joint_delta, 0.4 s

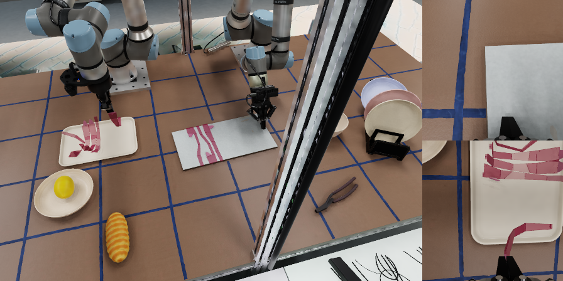R joints 74 -85 99 -97 -92 73, 499 -393 228, -13 1 -99, -99 -1 13, 2. L joints -98 -117 -135 18 94 -7, 529 189 24, 57 0 -82, 0 -100 1, 0. Camera 1324 -241 918, -65 16 -75, 25 97 0

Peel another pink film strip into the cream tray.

R401532619345488404498 L500500500500500500501
